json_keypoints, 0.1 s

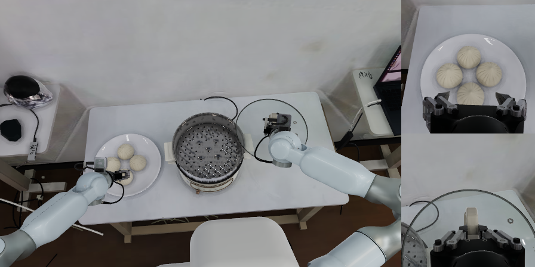R 597 -288 309, 69 -14 -71, -20 -98 0, 20. L 520 354 133, 50 -4 -87, -7 -100 0, 90. Camera 0 18 1390, 47 -2 -88, -8 -100 -2
{"right": {"points": [514.1, -270.8, 393.7, 601.3, -267.9, 308.8, 593.4, -307.5, 309.0]}, "left": {"points": [459.8, 358.3, 237.1, 515.8, 299.2, 133.2, 523.2, 408.5, 132.9]}}

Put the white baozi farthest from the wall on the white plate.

{"right": {"points": [512.3, -233.7, 393.7, 597.7, -237.8, 308.9, 594.4, -257.5, 309.0]}, "left": {"points": [460.1, 357.4, 239.6, 516.6, 298.0, 136.2, 524.0, 407.3, 135.6]}}
